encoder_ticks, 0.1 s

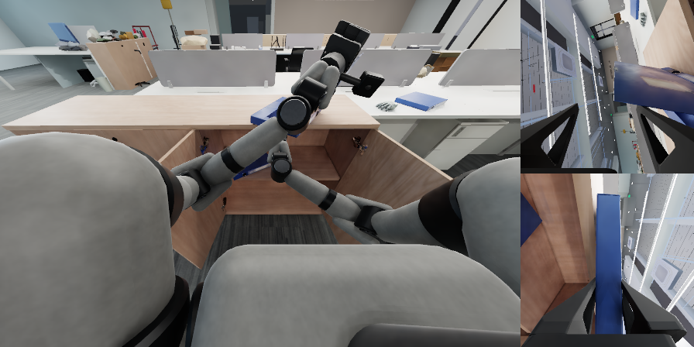R joints -20 13 -49 -105 -80 55 -17, 644 -13 911, 100 -3 1, -1 0 100, 34. L joints -39 12 -46 -128 -82 25 -45, 543 -153 1155, 83 -56 9, 21 17 -96, 89. Torso joints 480. Base. Camera 63 59 1219, 70 0 -72, 0 -100 0
1821,2201,1492,849,1134,2673,1852,34,1610,2182,1524,591,1118,2336,1536,89,480,0,0,2048

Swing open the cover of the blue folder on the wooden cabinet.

1821,2201,1492,849,1134,2673,1852,0,1608,2173,1508,595,1104,2347,1532,89,480,0,0,2048
